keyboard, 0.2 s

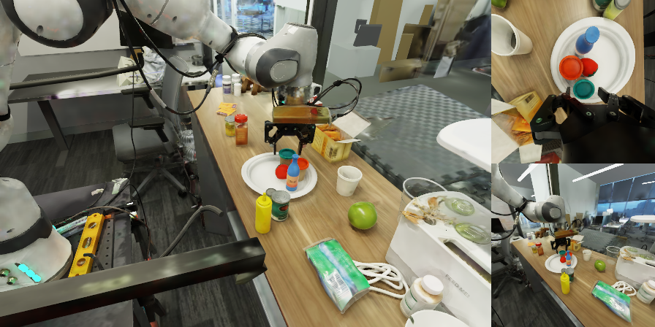R 123 447 670, 0 100 -1, -100 0 2, 66. Camera 505, 0 59 81, 100 0 0

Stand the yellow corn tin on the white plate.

> a12 r19 w13 i1 q1 x1
